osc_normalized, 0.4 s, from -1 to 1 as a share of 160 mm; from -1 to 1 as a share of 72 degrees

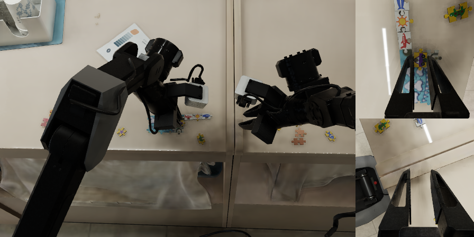R 414 -57 56, 22 61 -76, 94 -34 0, 20. L 426 93 17, 1 -27 -96, -100 -2 0, 14. Camera 18 -7 862, 44 11 -89, 7 -99 -8

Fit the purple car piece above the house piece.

[0.000, 0.000, 0.000, 0.000, 0.000, 0.000, 0.57, 0.012, 0.056, 0.050, 0.001, 0.002, 0.001, 0.80]
